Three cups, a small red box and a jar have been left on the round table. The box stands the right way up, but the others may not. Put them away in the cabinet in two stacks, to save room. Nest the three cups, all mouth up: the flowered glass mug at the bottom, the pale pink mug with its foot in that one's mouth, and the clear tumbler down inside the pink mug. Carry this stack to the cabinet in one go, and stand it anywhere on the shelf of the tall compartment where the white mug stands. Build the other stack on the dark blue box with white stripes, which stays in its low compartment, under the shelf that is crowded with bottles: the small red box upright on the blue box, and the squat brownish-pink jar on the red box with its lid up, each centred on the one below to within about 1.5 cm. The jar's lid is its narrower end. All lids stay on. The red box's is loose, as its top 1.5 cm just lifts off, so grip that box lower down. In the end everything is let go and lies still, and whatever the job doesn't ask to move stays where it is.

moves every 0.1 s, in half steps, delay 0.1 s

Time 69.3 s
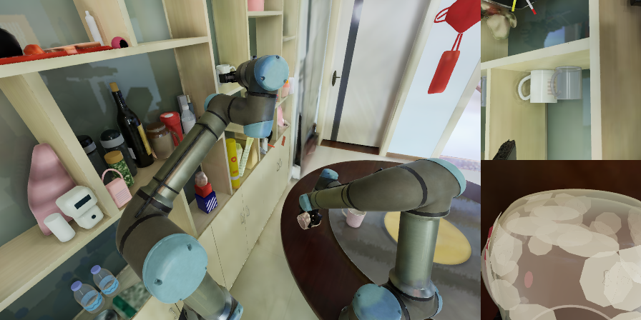C533 R567732440465593487535500406080 L492536450470517594405500469087

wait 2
R500502500
R500504500
R500506500
R501508498
R501508498
R501506498
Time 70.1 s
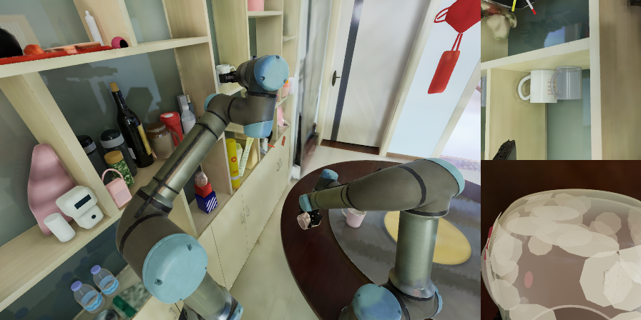C533 R567733440465593487535500406080 L492536450470517594405500469087

R500506500
R501506498
R501506498
R501506498
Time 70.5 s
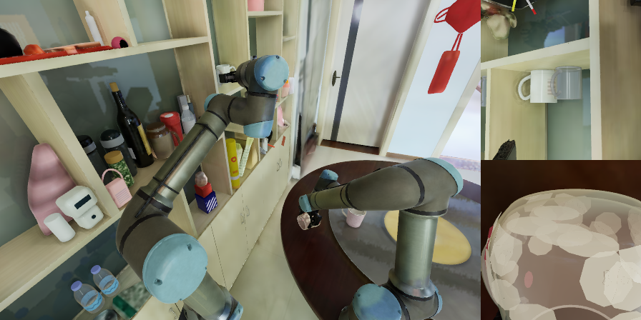C533 R567734440465593487535500406080 L492536450470517594405500469087

R500506500
R500506500
R501504498
R501504498
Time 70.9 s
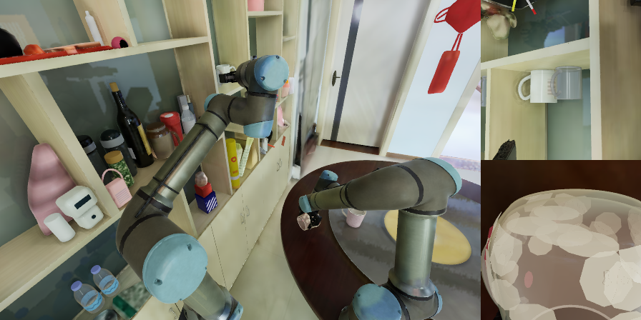C533 R567735440465593487535500406080 L492536450470517594405500469087

R501506498
R500506500
R501506498
R501504498
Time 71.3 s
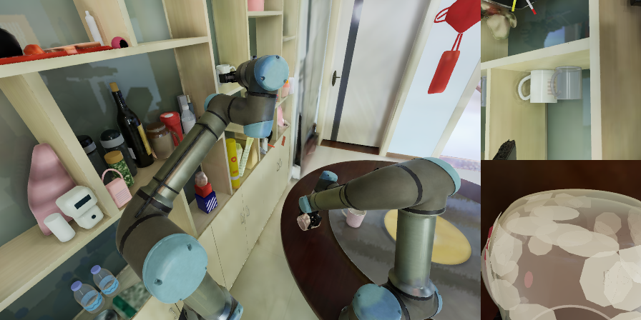C533 R567736440465593487535500406080 L492536450470517594405500469087

R501504498
R500506500
R500506500
R500500500
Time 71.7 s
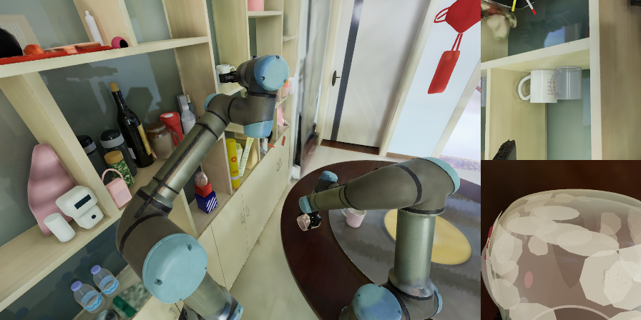C533 R567736440465593487535500406080 L492536450470517594405500469087

R500500500
R500498500
hold
hold
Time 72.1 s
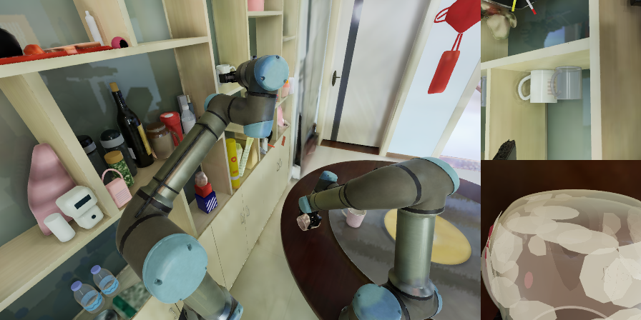C533 R567736440465593487535500406080 L492536450470517594405500469087

R500498500502500501514
R500498500502500501508
R500498500502500501508
hold
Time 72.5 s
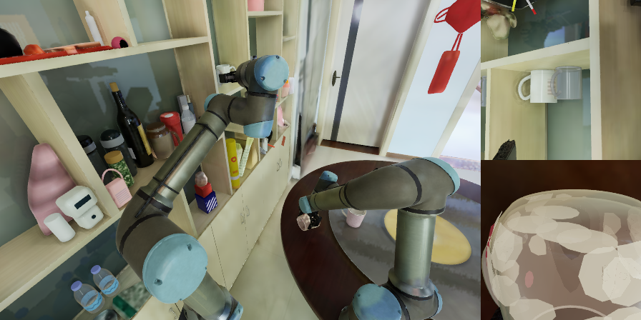C533 R567736440465593487535501406087 L492536450470517594405500469087

R500488500
R500476500
R498476499506502485500
R494482498512502472500
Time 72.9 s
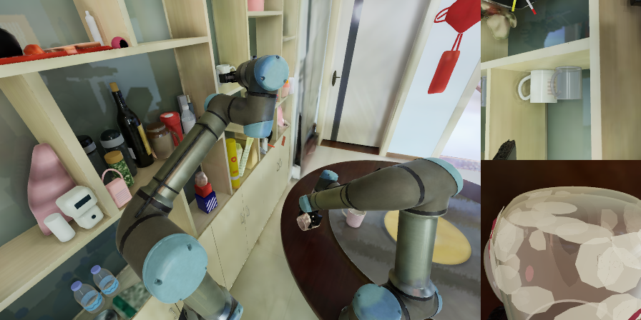C533 R567733440465593488535501406087 L492536450470517594405500469087

R492488494516502461500
R493488495517502464500
R493488497518502462500
R493490497517502464500
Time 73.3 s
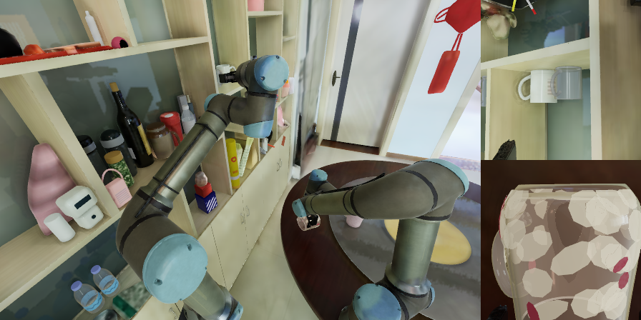C533 R566731440489599499534503406087 L492536450470517594405500469087

R492490494518502462500
R493492495518502462500
R493490495518502462500
R493492495517502464500
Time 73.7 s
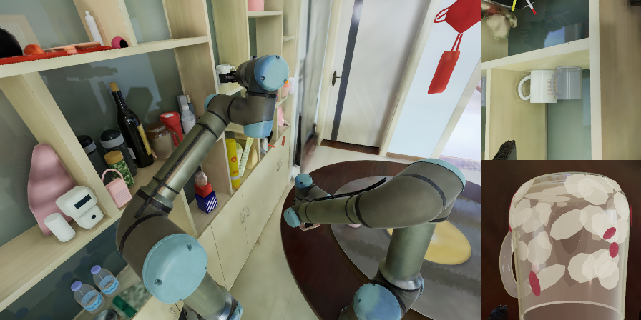C533 R564729439511599510534505406087 L492536450470517594405500469087

R492492494517502464500
R493492495518502462500
R495492496516502468500
R495496496513502475500
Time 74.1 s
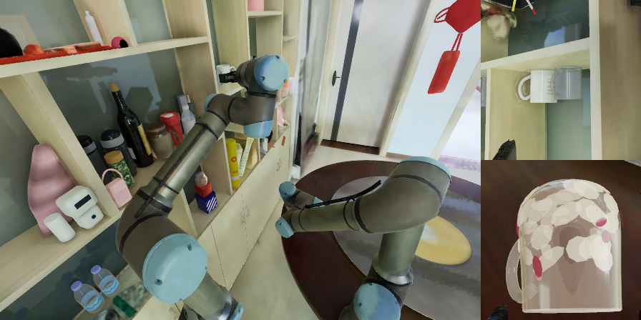C533 R563727438536591522534509406087 L492536450470517594405500469087

R497498497508502482500
R497500497508500482500
R498498499505500489500
R496498498505500489500
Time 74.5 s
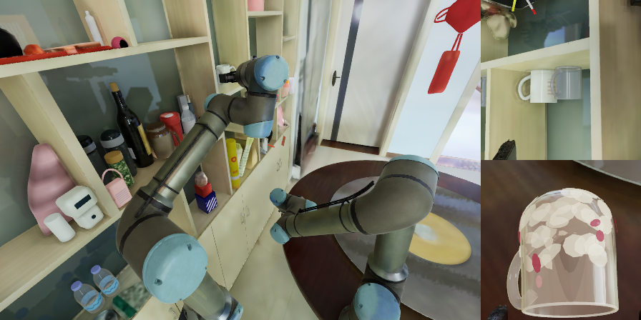C533 R562726438545585526535510407087 L492536450470517594405500469087

R499500497505502489500
R496498498507500483500
R497498501507500483500
R496496500506500485500
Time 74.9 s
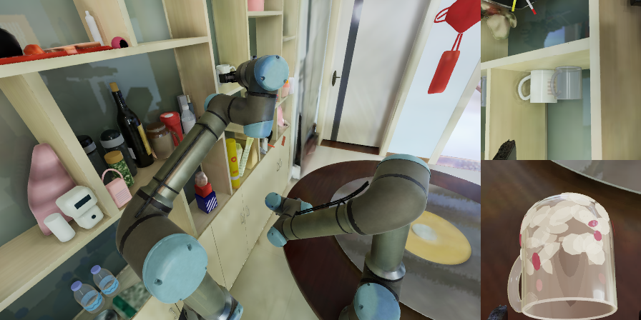C533 R562726437553580529535510407087 L492536450470517594405500469087

R496498500508502486500
R496498498508502486500
R496498498507500483500
R496496498507500483500
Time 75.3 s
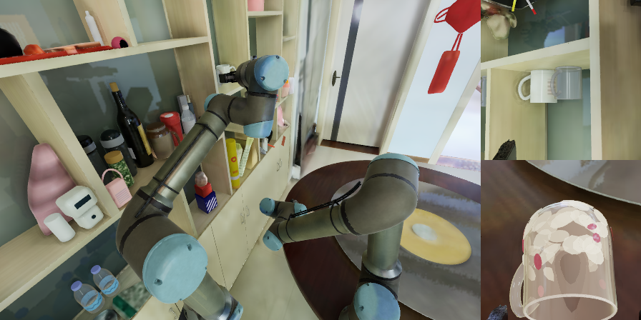C533 R561725437560573532535512407087 L492536450470517594405500469087

R496498500506500485500
R496500500506500492500
R497500501
hold
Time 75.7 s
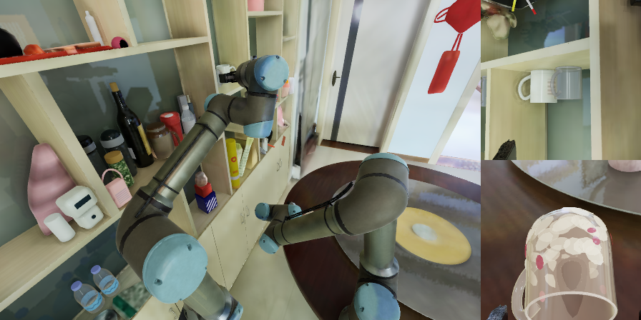C533 R560725437564568534536512408087 L492536450470517594405500469087

hold
hold
R506504502497500501500
R511510505
R517518507
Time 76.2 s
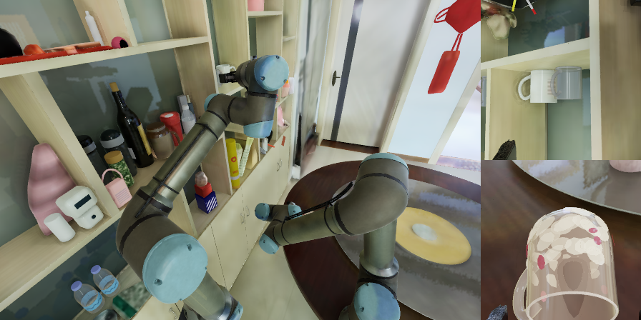C533 R561725437564569534536512408087 L492536450470517594405500469087

R520522509
R521524511
R521524511
R521524511
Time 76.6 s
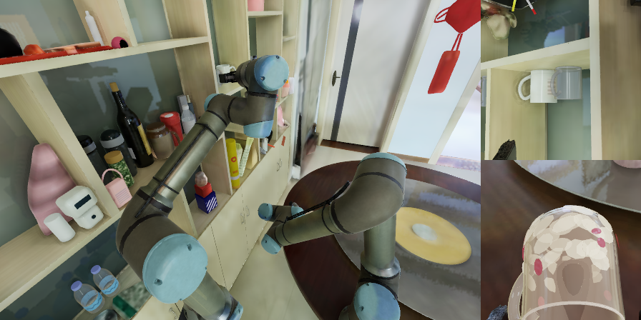C533 R565730439564569534536512408087 L492536450470517594405500469087

R518520508
R517516507
R515516506
R515514506
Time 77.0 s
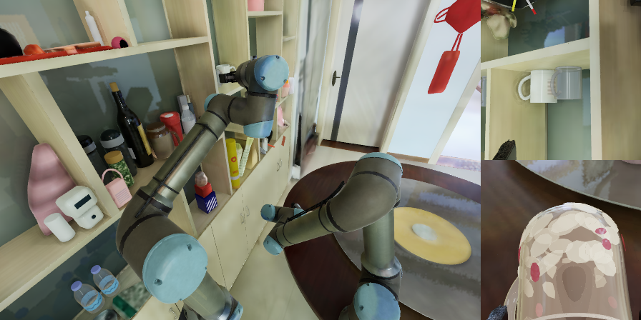C533 R568733441564569534536512408087 L492536450470517594405500469087

R511512505
R507508503
R507508503
R506506502
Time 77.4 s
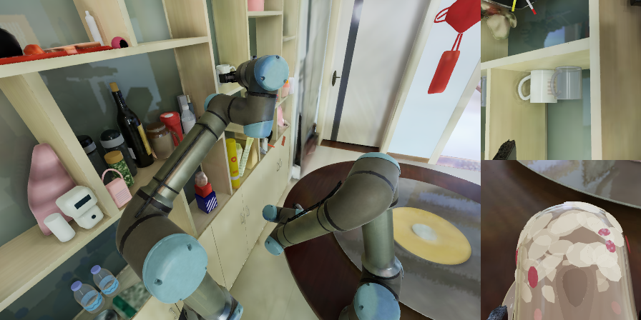C533 R569734441564569534536512408087 L492536450470517594405500469087

R504504502
R500500500498498499460
R500500500498498499460
R500500500500500500460
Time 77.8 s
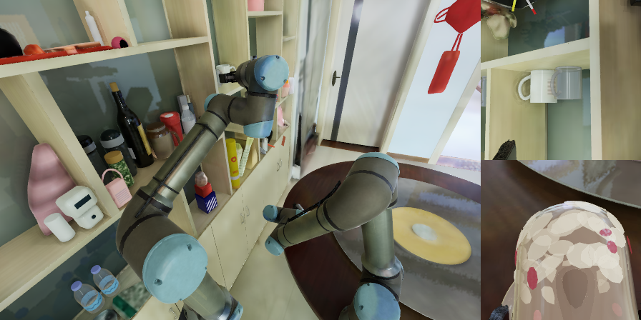C533 R569735442564569534537511408080 L492536450470517594405500469087

R500500500499502502460
R500492500499500502460
R500482500500500500460
R500466500
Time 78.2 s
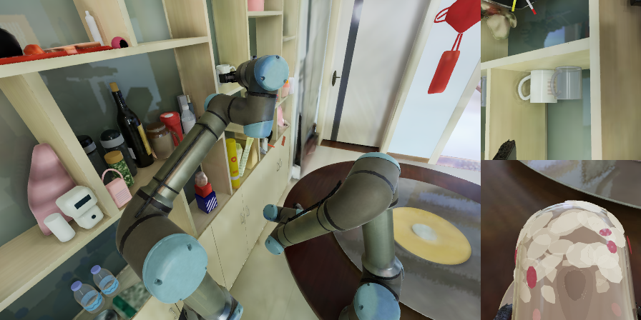C533 R569734441564570533537511408080 L492536450470517594405500469087

R500454500
R498464504503506508490
R498480504509512515490
R498492504513520525490
